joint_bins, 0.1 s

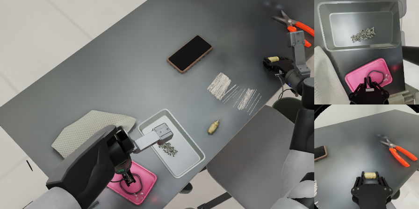R joints -7 16 62 -102 -6 53 34, 310 -676 15, 67 -47 -58, -58 -82 0, 40. L joints -108 4 121 -91 -69 53 -36, 363 -39 12, 0 0 -100, -99 17 0, 7. Camera 127 62 965, 32 -31 -90, -70 -72 0

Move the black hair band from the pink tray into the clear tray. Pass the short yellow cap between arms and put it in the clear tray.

129 130 127 121 128 138 128 0 125 135 123 124 126 124 128 0
